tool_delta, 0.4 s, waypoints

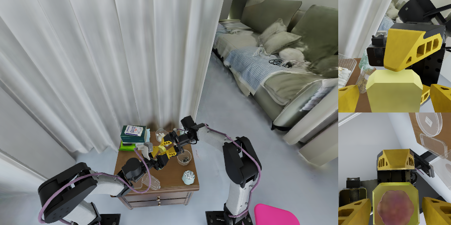R -14 649 375, -91 26 -33, 37 86 -34, 53. L -25 653 366, 69 2 72, 63 -50 -59, 73. Camera 822, 1 71 70, 100 -2 0

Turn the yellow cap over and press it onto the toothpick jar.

R543503448466530475487 L529474418521490512501
